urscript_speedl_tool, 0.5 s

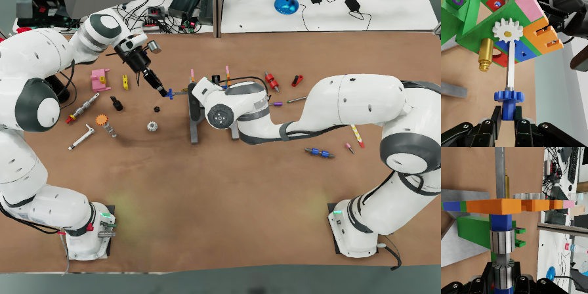R -17 884 608, -6 69 72, -8 -72 69, 30. L -216 888 599, 61 50 -62, 7 -81 -58, 17. Camera 1172, 0 92 39, 100 0 0

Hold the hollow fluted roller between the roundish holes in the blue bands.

speedl(in_tool([0.000, 0.000, 0.000, 0.00, 0.00, 0.00]), a=5) # right
rq_move(254) # right
speedl(in_tool([0.048, 0.000, 0.031, 0.00, 0.00, 0.00]), a=5) # left
rq_move(255) # left
